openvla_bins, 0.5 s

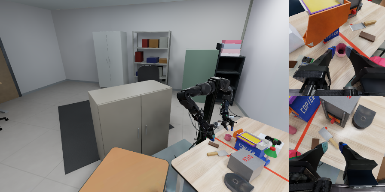R 521 323 1022, 55 84 -4, -55 33 -77, 30. L 766 307 1222, -12 77 -63, -99 -5 12, 29. Camera 843, 0 -92 -39

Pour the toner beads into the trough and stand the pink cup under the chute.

128 128 128 128 128 128 82 122 144 125 122 125 128 80
